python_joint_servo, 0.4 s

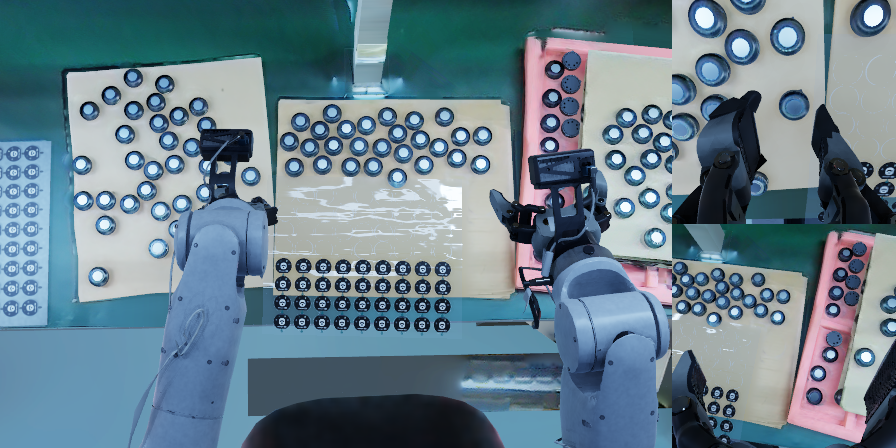R joints -89 -80 94 -126 -76 -3 65, 455 -246 227, 80 12 -59, 14 -99 -2, 121. L joints 70 -98 -79 -86 95 10 -75, 468 139 60, 38 0 -92, -1 -100 0, 35. Camera 192 12 1292, 20 0 -98, -1 -100 0
right.servo_j([-1.552, -1.398, 1.635, -2.206, -1.328, -0.058, 1.133])
right.gripper.move(0.121)
left.servo_j([1.224, -1.713, -1.375, -1.509, 1.666, 0.177, -1.313])
left.gripper.move(0.035)

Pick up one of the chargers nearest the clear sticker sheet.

left.servo_j([1.174, -1.700, -1.356, -1.429, 1.638, 0.212, -1.327])
left.gripper.move(0.034)
